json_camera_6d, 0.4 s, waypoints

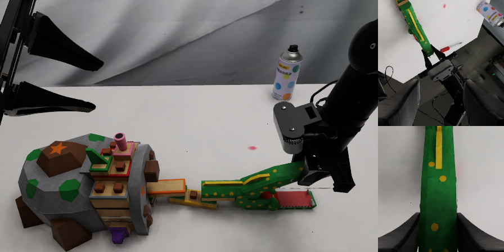R 198 78 439, -13 73 67, 3 -68 74, 33. L -116 -46 275, 78 22 59, 9 -97 24, 44. Camera 471, -5 -73 -68
{"right": {"position": [0.198, 0.078, 0.439], "rotation": [-0.991, -0.117, -0.066, 0.031, -0.676, 0.737], "gripper": 0.033}, "left": {"position": [-0.116, -0.046, 0.275], "rotation": [-0.623, 0.135, 0.771, 0.093, -0.965, 0.244], "gripper": 0.044}}

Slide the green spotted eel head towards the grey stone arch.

{"right": {"position": [0.186, 0.078, 0.440], "rotation": [-0.991, -0.124, -0.057, 0.042, -0.675, 0.737], "gripper": 0.021}, "left": {"position": [-0.116, -0.046, 0.275], "rotation": [-0.623, 0.137, 0.770, 0.091, -0.965, 0.245], "gripper": 0.043}}
